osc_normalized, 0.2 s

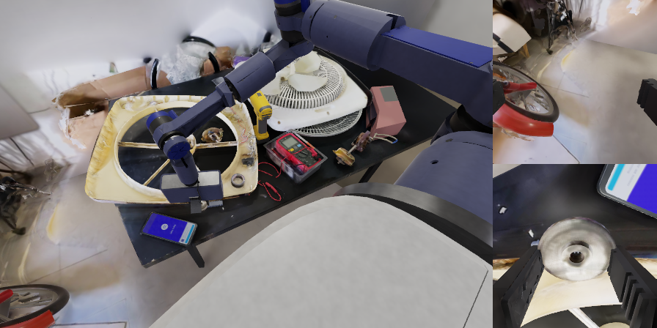R 364 -179 103, 8 -6 -100, 61 79 0, 38. L 591 417 53, 83 -2 -56, 0 -100 3, 82. Base. Head -43 53. Camera 23 -54 739, 44 -41 -80, -68 -73 0

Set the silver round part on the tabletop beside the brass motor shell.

[0.000, -0.104, 0.038, 0.009, 0.008, -0.132, 1.00, 0.000, 0.000, 0.000, 0.000, 0.000, 0.000, -1.00, 0.000, 0.000, 0.000, 0.000, 0.000]
